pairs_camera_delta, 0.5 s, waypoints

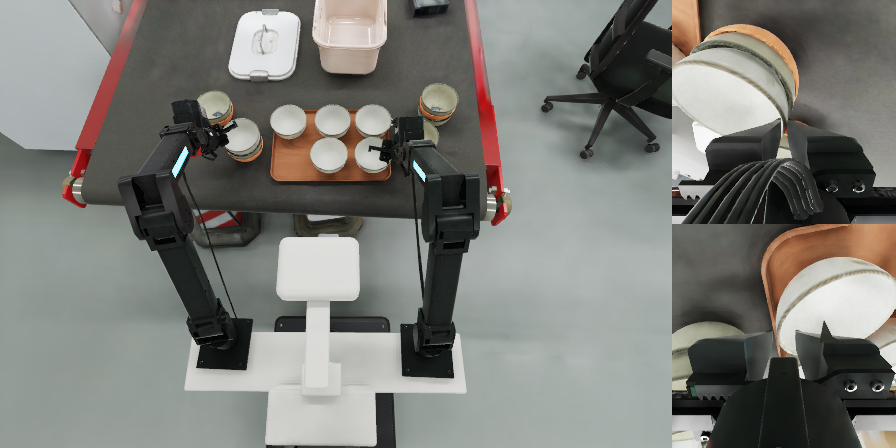R 165 -213 1024, -14 -21 97, -97 -15 -17, 22. L -339 -249 1007, 7 -23 97, -90 41 17, 6. Camera 937, -1 -37 -93

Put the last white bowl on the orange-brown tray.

R: position x=+4 y=-9 z=-44 rotation rx=-1.2 ry=+0.4 rz=+0.3 grip=+3 | L: position x=+3 y=-14 z=-40 rotation rx=-0.2 ry=+0.6 rz=+0.2 grip=-6
